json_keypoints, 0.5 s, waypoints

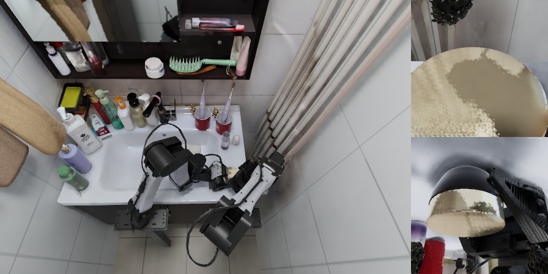R 152 -192 85, 39 43 -82, -72 69 2, 86. L 170 -180 15, -1 -95 -30, -100 1 0, 72. Camera -191 -49 917, 54 -3 -84, -2 -100 2
{"right": {"points": [105.7, -242.9, 183.0, 190.2, -228.3, 83.8, 113.9, -155.2, 85.9]}, "left": {"points": [171.0, -65.4, 51.1, 124.3, -179.6, 15.0, 216.3, -180.1, 14.9]}}

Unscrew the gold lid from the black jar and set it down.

{"right": {"points": [116.4, -236.9, 163.0, 203.2, -226.9, 65.0, 128.5, -151.3, 64.3]}, "left": {"points": [170.2, -64.3, 49.6, 144.7, -178.4, 12.3, 195.7, -178.2, 11.9]}}
